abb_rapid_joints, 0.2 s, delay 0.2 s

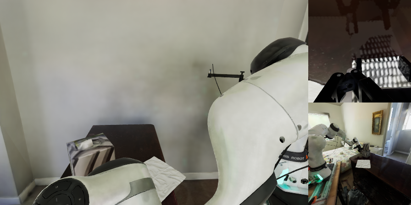R joints 78 68 -42 -78 9 128 109, 550 441 46, 31 -42 -85, 85 53 5, 62. Camera 294 672 513, 34 -90 -27, -93 -36 4
MoveAbsJ [77.8,67.6,-41.7,-78.4,9.3,127.6,108.6], vmax, fine, tool0;
g_MoveTo 61.6;

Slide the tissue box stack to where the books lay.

MoveAbsJ [78.1,69.2,-43.0,-84.3,8.4,138.5,108.5], vmax, fine, tool0;
g_MoveTo 62.4;
